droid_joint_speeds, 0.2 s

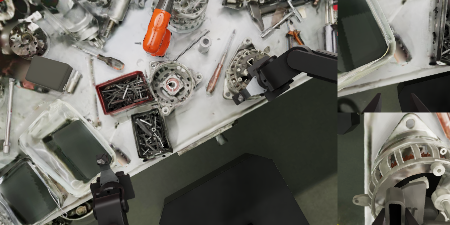R joints -84 39 105 -78 -65 51 60, 465 -220 168, 0 -1 -100, 100 10 -1, 15. L joints 60 -54 -81 111 75 41 -59, 434 254 160, 33 -9 -94, -25 -97 0, 25. Camera 455 74 1212, 6 -3 -100, -48 -88 0

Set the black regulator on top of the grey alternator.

[0.04, 0.00, -0.01, 0.03, 0.05, 0.01, -0.04, 1.00, 0.00, 0.00, 0.00, 0.00, 0.00, 0.00, 0.00, 0.74]
